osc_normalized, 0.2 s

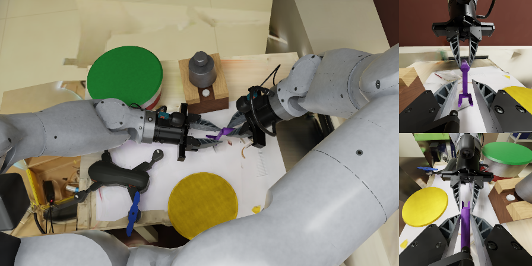R 364 -239 87, 5 67 -74, 100 -8 -1, 17. L 366 -209 55, -9 -95 -30, -100 9 1, 29. Camera -19 -193 876, 44 3 -90, -8 -99 -7

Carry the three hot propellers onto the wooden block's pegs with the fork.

[0.000, 0.000, 0.000, 0.000, 0.000, 0.000, 0.91, 0.000, 0.000, 0.000, 0.000, 0.000, 0.000, 0.27]
